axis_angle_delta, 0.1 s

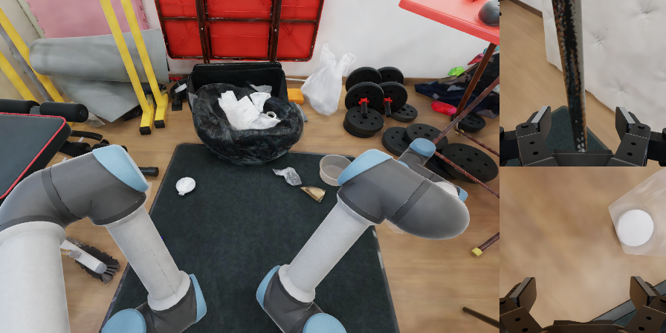R 561 -666 49, 0 0 -100, -80 60 0, 85. L -278 -148 515, -59 -60 -54, -71 70 0, 60. Camera -55 -60 953, 64 1 -77, 2 -100 1

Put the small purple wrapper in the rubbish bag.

right rotation: -0.42 0.20 -0.88 0.1
left position: 0.2 0.2 0.1; gripper: 6.2
